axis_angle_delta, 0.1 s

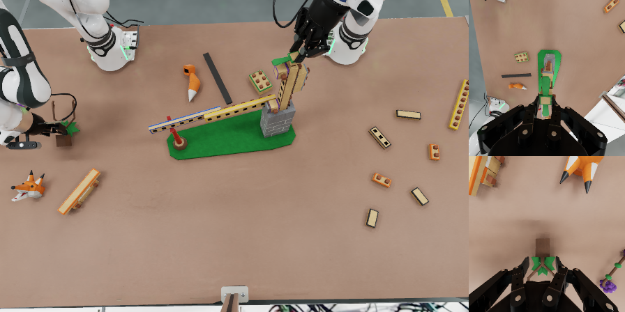R 400 -668 78, -20 1 -98, 3 -100 -1, 62. L 367 194 450, 7 -31 -95, 96 28 -2, 30. Camera 867 30 1046, -34 -1 -94, 2 100 -2

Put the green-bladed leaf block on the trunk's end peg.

left position: 0.1 -0.1 -0.3; rotation: -0.14 -0.81 -0.58 1.8; gripper: 0.0
